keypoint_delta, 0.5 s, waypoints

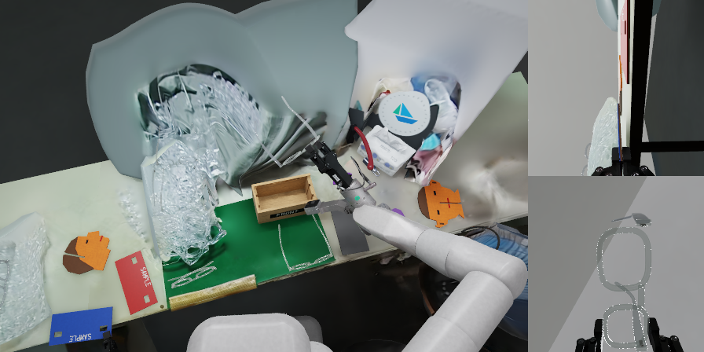R 124 828 489, -66 -41 63, -38 -54 -75, 46. L -443 1123 56, -38 0 92, 0 100 0, 3. Camera 1133, -1 90 44, 100 1 0

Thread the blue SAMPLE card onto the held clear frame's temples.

R500500500482476466517524534 L502476496499497500499506500
